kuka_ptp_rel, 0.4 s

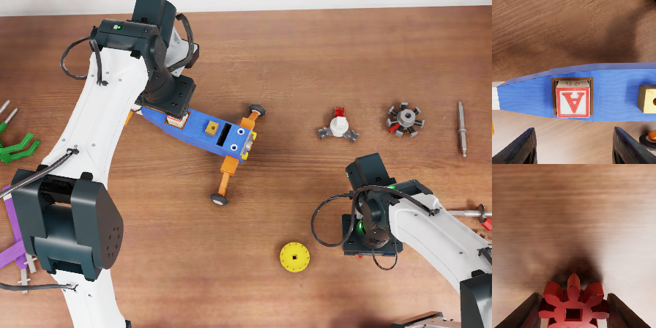R joints 14 85 37 -45 0 18, 187 -198 23, -5 0 -100, -6 -100 1, 43. L joints -12 118 110 -71 2 11, 428 151 159, 16 -7 -98, -39 -92 0, 52. Camera 24 20 904, 36 0 -93, -3 -100 -1

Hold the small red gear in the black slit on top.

R: PTP_REL {A1 -9.88, A2 2.06, A3 5.86, A4 -6.03, A5 -6.97, A6 -2.74}
R: GRIP(0.0)
L: PTP_REL {A1 -4.92, A2 -5.15, A3 -4.73, A4 3.87, A5 3.56, A6 -8.86}
L: GRIP(42.1)
